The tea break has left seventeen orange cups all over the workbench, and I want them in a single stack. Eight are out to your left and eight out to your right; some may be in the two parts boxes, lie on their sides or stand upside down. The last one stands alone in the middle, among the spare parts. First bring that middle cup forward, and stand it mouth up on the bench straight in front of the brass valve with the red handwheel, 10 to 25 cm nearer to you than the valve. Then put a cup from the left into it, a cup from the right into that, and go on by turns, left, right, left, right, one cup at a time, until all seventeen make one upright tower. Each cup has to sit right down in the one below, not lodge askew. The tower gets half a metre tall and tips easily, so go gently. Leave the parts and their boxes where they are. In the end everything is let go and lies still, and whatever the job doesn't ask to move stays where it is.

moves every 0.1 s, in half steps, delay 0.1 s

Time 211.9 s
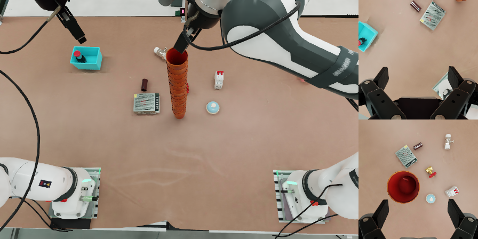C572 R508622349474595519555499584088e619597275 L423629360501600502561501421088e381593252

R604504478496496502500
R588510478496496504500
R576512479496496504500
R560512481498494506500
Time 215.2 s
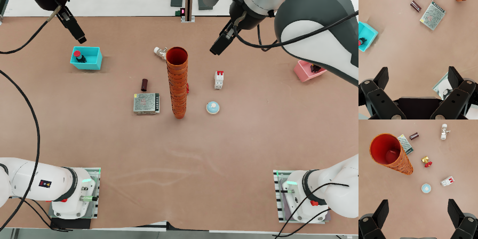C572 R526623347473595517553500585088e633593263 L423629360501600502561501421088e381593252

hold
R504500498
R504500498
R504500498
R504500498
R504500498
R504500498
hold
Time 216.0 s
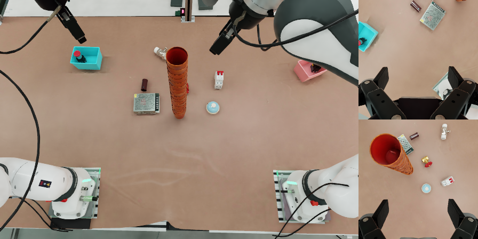C572 R527623347473595517553500585088e633593263 L423629360501600502561501421088e381593252

hold
hold
hold
hold
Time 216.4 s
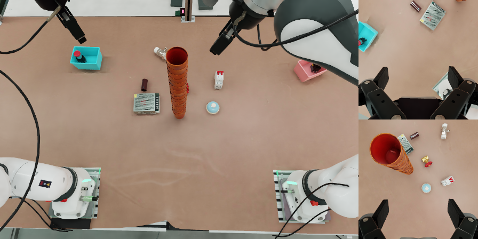C572 R527623347473595517553500585088e633593263 L423629360501600502561501421088e381593252

hold
hold
hold
hold
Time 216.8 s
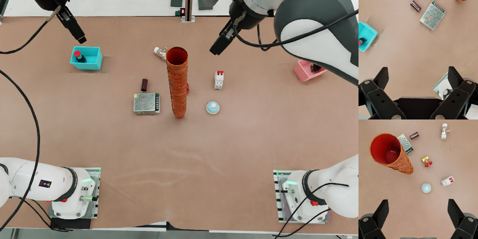C572 R527623347473595517553500585088e633593263 L423629360501600502561501421088e381593252

done
